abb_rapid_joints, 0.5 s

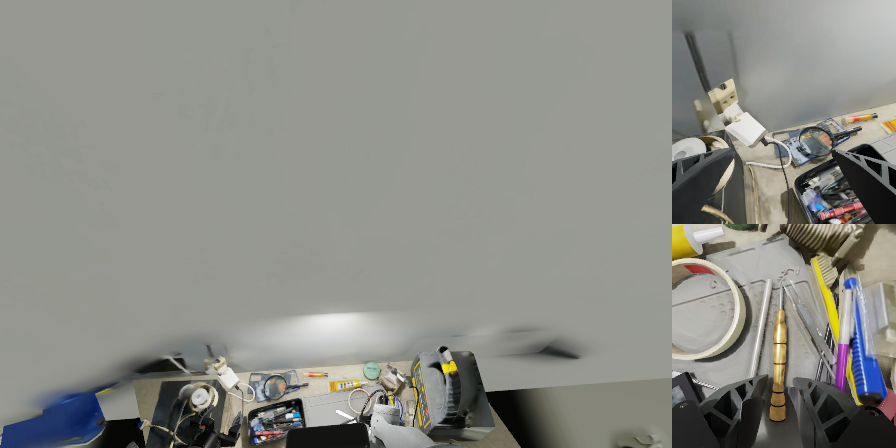R joints -100 -58 50 -97 78 25 -56, 244 -178 34, 25 -6 -96, -23 -97 0, 22. L joints 144 -78 -117 -121 -9 12 -31, 263 313 238, 80 -20 -57, -27 -96 -4, 79. Camera -41 -8 1387, 68 -4 -73, -7 -100 0
T_ROB_R: MoveAbsJ [-100.3,-57.9,50.0,-97.3,77.7,25.0,-56.1], vmax, fine, tool0;
T_ROB_R: g_MoveTo 22.5;
T_ROB_L: MoveAbsJ [143.8,-78.3,-117.3,-121.5,-9.3,11.8,-31.4], vmax, fine, tool0;
T_ROB_L: g_MoveTo 78.8;

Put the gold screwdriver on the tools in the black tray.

T_ROB_R: MoveAbsJ [-98.8,-59.5,48.8,-92.5,76.1,23.9,-53.3], vmax, fine, tool0;
T_ROB_R: g_MoveTo 0.0;
